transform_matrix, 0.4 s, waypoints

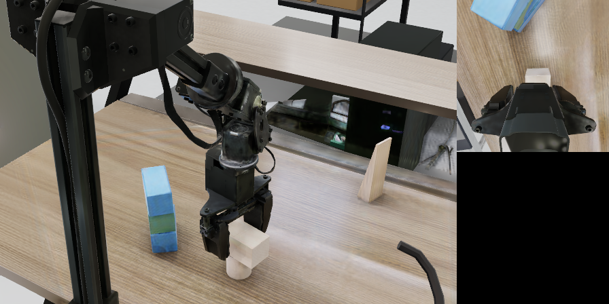R 247 25 58, -4 -2 -100, 98 -22 -3, 51. Camera -229 -254 502, 73 44 -52, 52 -85 0
matrix: 0.217 0.975 -0.039 0.247 0.976 -0.218 -0.017 0.025 -0.025 -0.034 -0.999 0.058; gripper: 0.051

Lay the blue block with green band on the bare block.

matrix: 0.473 0.881 -0.013 0.251 0.881 -0.473 -0.002 0.075 -0.008 -0.010 -1.000 0.115; gripper: 0.052
